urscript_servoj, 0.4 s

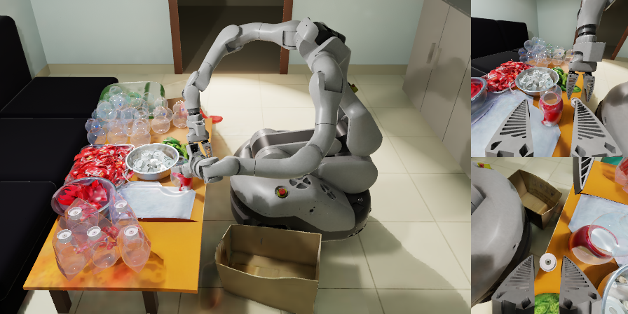R joints 38 -34 -120 -85 42 -14 44, 474 -16 345, -11 41 -91, 97 25 0, 69. L joints 37 43 13 -90 -17 17 -66, 549 124 446, 30 -81 -51, -94 -35 1, 110. Camera 482 1571 1470, -8 -82 -56, -99 10 0
servoj([0.6579, -0.5972, -2.0988, -1.4858, 0.7410, -0.2436, 0.7742]) # right
rq_move(108) # right
servoj([0.6512, 0.7535, 0.2231, -1.5626, -0.3003, 0.3035, -1.1488]) # left
rq_move(20) # left

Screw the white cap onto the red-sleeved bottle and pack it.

servoj([0.6395, -0.5939, -2.0989, -1.4659, 0.7315, -0.2290, 0.7710]) # right
rq_move(106) # right
servoj([0.6380, 0.7351, 0.2425, -1.5504, -0.2862, 0.2983, -1.1389]) # left
rq_move(21) # left
